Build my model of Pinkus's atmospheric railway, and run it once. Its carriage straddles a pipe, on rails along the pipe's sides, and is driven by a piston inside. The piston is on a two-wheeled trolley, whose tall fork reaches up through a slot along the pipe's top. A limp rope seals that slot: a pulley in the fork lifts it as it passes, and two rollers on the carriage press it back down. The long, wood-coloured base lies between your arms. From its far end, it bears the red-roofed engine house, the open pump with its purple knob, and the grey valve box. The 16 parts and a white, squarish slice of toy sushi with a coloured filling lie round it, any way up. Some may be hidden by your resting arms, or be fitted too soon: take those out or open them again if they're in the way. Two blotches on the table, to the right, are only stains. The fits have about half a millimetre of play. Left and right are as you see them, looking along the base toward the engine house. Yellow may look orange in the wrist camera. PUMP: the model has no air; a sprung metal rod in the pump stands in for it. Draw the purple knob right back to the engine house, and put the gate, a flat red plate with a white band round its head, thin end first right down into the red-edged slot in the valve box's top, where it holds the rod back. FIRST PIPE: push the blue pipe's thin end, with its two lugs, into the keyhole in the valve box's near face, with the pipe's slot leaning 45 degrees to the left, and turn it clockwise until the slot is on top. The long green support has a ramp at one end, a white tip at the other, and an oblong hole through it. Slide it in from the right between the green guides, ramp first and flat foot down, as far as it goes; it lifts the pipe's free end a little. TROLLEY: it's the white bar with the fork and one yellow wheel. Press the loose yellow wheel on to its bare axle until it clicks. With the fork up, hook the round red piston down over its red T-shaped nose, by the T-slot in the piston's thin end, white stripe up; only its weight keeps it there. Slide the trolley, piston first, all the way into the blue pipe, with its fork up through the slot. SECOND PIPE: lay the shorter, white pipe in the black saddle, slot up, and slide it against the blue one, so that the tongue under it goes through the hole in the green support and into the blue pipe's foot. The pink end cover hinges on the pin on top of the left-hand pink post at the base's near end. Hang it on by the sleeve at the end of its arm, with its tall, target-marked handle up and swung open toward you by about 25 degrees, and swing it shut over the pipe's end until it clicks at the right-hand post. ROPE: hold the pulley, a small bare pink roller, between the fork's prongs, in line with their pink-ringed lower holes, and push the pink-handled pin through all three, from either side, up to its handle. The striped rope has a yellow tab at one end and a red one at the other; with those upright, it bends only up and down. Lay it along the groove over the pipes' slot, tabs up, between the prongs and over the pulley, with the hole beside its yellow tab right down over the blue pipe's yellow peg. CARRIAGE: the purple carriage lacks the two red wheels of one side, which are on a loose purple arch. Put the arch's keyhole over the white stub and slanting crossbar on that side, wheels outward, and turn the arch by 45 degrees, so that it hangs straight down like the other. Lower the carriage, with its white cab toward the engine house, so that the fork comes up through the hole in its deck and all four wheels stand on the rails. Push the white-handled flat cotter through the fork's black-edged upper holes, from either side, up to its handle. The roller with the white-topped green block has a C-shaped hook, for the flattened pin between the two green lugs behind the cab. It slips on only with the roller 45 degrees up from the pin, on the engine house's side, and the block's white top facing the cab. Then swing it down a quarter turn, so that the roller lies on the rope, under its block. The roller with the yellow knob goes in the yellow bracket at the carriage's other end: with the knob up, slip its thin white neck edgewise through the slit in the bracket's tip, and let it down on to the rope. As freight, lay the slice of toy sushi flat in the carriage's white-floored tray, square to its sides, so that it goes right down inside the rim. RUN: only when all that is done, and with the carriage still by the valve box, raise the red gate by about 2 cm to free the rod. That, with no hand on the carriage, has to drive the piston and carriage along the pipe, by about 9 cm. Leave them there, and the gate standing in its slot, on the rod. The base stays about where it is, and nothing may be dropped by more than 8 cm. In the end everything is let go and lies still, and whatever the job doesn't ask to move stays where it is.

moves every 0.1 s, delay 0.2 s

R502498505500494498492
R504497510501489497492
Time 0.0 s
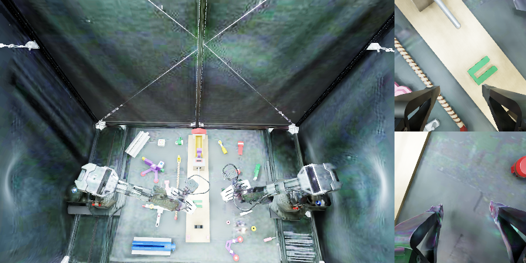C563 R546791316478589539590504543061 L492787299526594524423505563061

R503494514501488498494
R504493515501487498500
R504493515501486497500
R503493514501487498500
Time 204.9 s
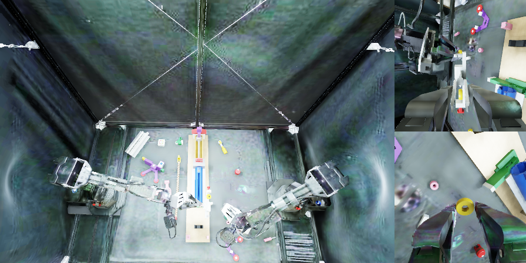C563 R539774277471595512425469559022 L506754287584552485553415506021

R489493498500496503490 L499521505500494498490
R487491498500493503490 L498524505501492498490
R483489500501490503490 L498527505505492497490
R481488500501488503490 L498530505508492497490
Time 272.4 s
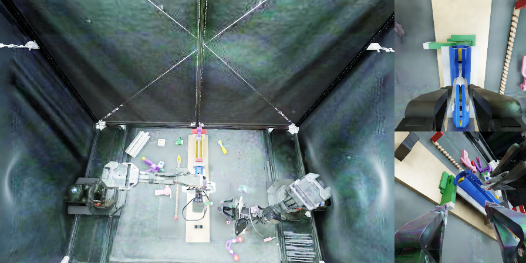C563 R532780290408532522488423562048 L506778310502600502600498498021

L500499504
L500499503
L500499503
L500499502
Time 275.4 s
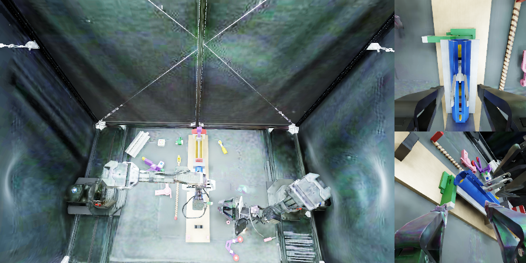C563 R532780290408532522488423562048 L506777312502600504600498498048

L500489500
L499478499
L500469499
L500475500
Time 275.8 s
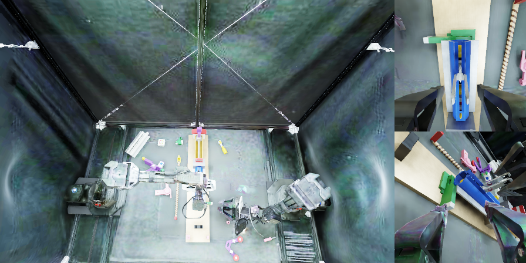C563 R532780290408532522488423562048 L506775312501600504600499498048

L499484499
L500492499
L500494499
L500494499
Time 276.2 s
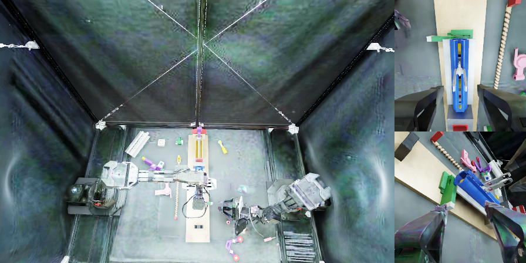C563 R532780290408532522488423562048 L506770312501600504600500498048

L500494499
L500496500
L500498500
hold
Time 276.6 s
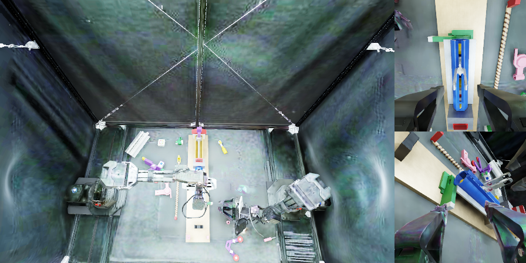C563 R532780290408532522488423562048 L506769311501600504600499498048

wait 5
L499485501499492499493
L498471501499484498493
L491470507499479498495
L484477514500478499500
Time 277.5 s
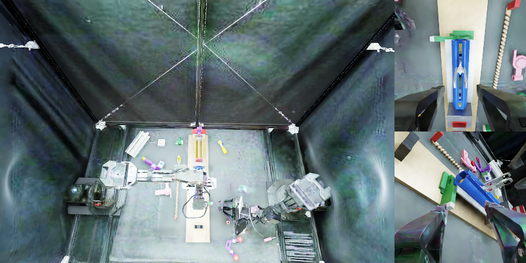C563 R532780290408532522488423562048 L506766311502600503600498503044

L476488521500478499500
L468499529500477500500
L476504523500484500500
L475506523500484500500
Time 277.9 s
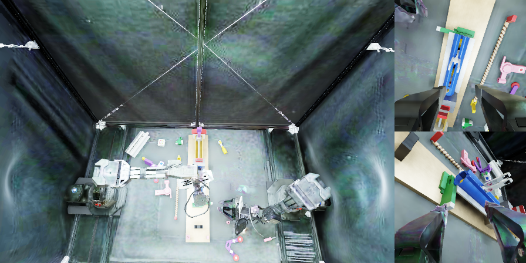C563 R532780290408532522488423562048 L501757314504600503596495528042

L471507524499482500500
L477506520500486501500
L476506522500484501500
L471508523500481501500
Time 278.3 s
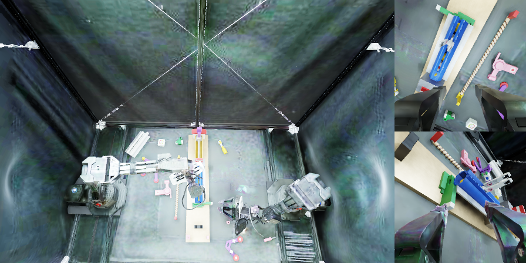C563 R532780290408532522488423562048 L492756321506600504589493546042

L477507521500485500500
L475508523499485501500
L471508524499482501500
L477508519499485501500
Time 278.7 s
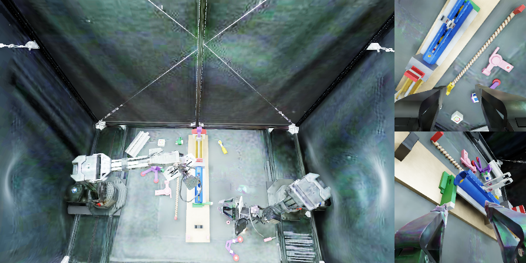C563 R532780290408532522488423562048 L485756327507600504579492560042

L475508521500484501500
L470509522499482501500
L476508519499486501500
L475508522499484501500
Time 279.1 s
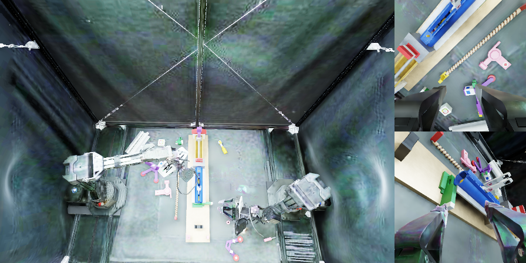C563 R532780290408532522488423562048 L477756332507600505567492574042

L471509523499481501500
L477509518499485501500
L474509520499484501500
L471509522499482501500
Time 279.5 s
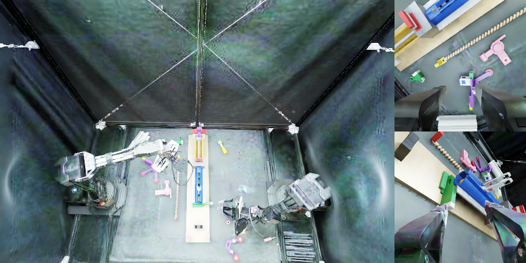C563 R532780290408532522488423562048 L468756339508600506552491585042

L476509519499485502500
L474510520499484502500
L470510522499482501500
L476510519499485502500
